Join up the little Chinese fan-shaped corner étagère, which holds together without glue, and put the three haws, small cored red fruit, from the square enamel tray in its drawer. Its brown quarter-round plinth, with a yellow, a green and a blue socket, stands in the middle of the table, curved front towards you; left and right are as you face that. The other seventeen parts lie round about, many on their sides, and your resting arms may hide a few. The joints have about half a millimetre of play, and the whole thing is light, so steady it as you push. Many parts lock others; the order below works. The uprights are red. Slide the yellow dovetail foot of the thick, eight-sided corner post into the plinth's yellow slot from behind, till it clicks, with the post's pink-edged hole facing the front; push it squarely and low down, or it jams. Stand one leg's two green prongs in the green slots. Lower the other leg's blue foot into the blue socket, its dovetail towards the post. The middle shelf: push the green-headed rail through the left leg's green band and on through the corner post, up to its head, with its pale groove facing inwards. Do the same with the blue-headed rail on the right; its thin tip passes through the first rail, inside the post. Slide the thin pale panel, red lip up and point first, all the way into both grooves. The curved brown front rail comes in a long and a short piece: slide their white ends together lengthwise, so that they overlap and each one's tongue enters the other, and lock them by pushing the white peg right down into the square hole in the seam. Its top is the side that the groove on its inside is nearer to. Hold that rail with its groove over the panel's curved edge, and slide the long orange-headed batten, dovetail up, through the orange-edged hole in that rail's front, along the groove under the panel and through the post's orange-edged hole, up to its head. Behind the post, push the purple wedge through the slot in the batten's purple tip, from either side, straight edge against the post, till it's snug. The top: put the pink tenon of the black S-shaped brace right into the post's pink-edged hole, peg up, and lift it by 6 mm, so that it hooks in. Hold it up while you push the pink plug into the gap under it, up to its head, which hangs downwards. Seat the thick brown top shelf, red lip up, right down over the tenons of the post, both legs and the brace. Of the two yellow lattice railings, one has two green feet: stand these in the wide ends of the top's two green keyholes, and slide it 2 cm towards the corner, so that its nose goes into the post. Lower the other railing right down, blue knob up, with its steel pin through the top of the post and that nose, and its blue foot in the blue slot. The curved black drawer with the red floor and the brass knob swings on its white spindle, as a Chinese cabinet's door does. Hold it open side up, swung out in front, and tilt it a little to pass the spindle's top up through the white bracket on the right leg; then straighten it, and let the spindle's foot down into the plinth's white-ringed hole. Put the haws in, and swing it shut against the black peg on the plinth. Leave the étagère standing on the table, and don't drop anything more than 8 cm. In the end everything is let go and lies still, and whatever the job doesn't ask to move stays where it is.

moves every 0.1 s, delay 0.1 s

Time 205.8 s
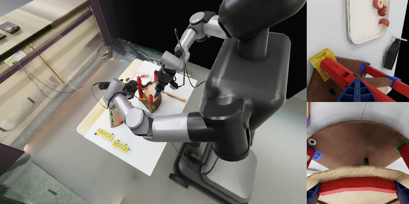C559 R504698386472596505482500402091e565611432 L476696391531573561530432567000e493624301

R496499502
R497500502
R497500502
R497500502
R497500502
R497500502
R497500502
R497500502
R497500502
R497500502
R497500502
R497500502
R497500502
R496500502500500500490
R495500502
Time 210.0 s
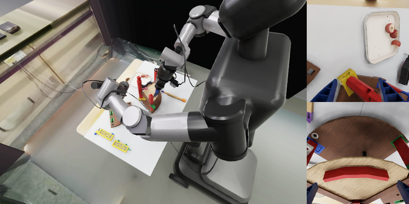C559 R504692386472596505482500402102e563604433 L459694387516578560540439568053e490620300

R502494501 L491501497499500504500
R502495501 L493501497
R502498501 L495500499
R501499501 L497499501
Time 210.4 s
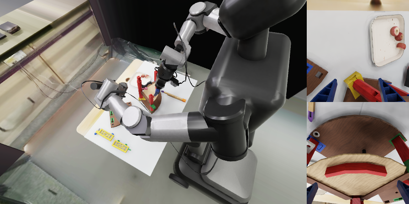C559 R504690386472596505483500402102e562601433 L456695386513579559542441569053e490620300

L498498501
L498498501
L498498501
L497498500
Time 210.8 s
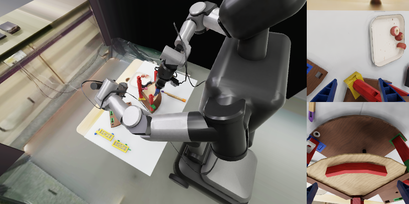C559 R505690386472596505482500402102e562601433 L456695386513579559542441569053e490620300

L497498500
L497498500
L498498500
L498498501
L498499500
L498499500
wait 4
Re506513501
Re512527500
R501502497e514533498
R501502496
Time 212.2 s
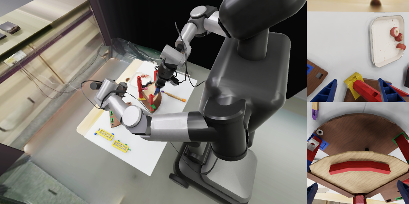C559 R504689387472596506483502402102e564606433 L456695386513579559542441569053e490620300

R501501497
hold
hold
hold
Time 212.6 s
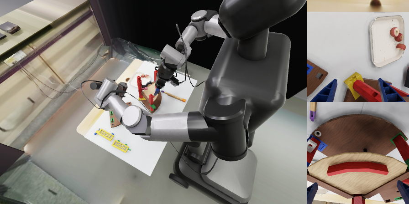C559 R504689386472596505482500402102e567610433 L456695386513579559542441569053e490620300

hold
R505499505496501500460 L486502494499500508500
R509496512491503500460 L472505489498500516500
R507496513493503500464 L479506488498500511500
R510495517491506500483e526483518 L481506488499502511500
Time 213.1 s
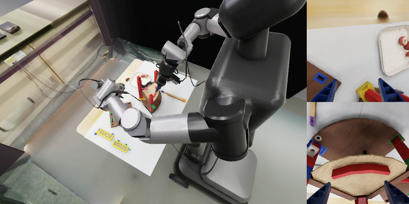C559 R507689389473596499480493402063e573608437 L448695384502581559550448570053e489619297

R517493520485509500494e540479523 L472504486499502517500
R522493531485512500500 L469503483498503519500
R522495527485513500500 L473501484499504518500
R523496524486513499500 L475498486500504518500
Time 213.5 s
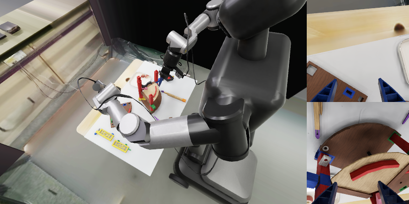C559 R513686396471594483468474409052e587601445 L437695379484580558563463568053e488620291

R523497523487514499500 L477497486500505518500
R523498521487515499500 L481494489501506518500
R523500519487515498500 L484492491502506518500
R523501518488515498500 L488491492503507517500
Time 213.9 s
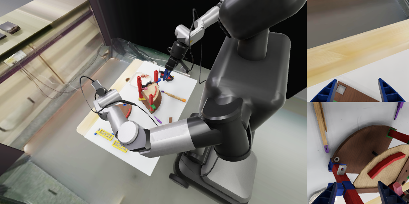C559 R523684404468590469451457424052e604595448 L426692375467572561576481562053e488620283

R522502518489516498500 L491490493504507516500
R523503516489517498500 L494488494505507516500
R522504516489516498500 L497486496505508516500
R523504514489516498500 L500484497506508516500
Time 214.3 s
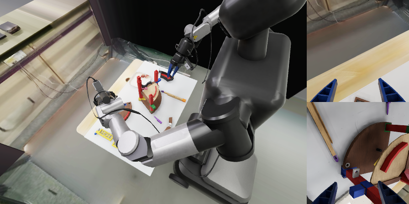C559 R531685409462584461435446446052e615589447 L422685373458558570585498553053e489621275

R522505514490517498500 L502483497507508515500
R522506512490517497500 L507484496507509514500
R521506511490517497500 L509484495506509515500
R521507509490517497500 L515487495505509515500e504500484
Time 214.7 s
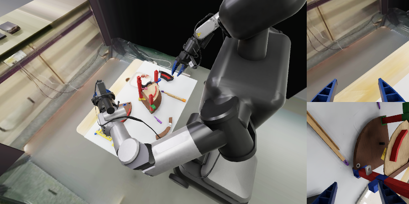C559 R539686413455578457424441472052e622585446 L423676373456540580589514542053e490620268

R521508508490517497500 L519489495504511514500
R521508507490517497500 L525497495501513511500
R520508507490517497500 L530502497498515512500e500494491
R520509505490517497500 L535509498497516510500e501497493
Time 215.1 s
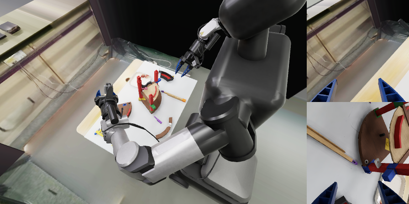C559 R546687414447573457419441500052e628583444 L431672371464528589591531527053e490617264

R518509504491516498500 L535514495496515508500
R513507501494510498500 L523512496496510504500
R511507501495510498500 L522512497496509503500
R510506501493513499500 L528515495494512504500
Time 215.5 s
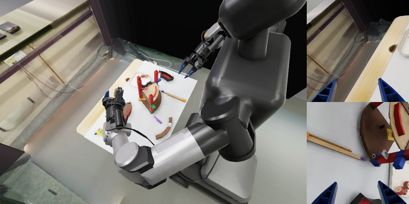C559 R552690415441570459420445522052e634585441 L443676370478529593591541509053e489616262

R512506499493511499500 L526516494494511503500
R511506499493510499500 L525515493495511502500
R510507500493512499500 L528517491494512502500
R510507499494511499500 L525518490494511502500
